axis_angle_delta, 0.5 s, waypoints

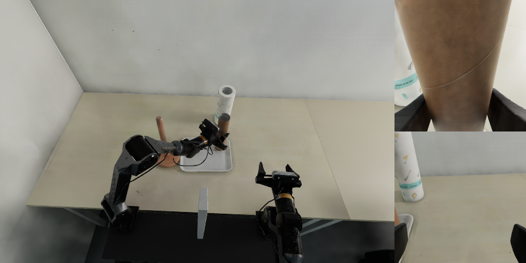R 177 -303 197, 97 -4 -25, -5 -100 -3, 100. L 376 -108 143, 65 -68 -34, -73 -69 -1, 50. Camera -184 -8 952, 57 2 -82, 4 -100 0

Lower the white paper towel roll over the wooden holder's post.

left position: -0.1 -0.1 0.0; rotation: -0.01 0.01 -1.00 0.4; gripper: 7.1
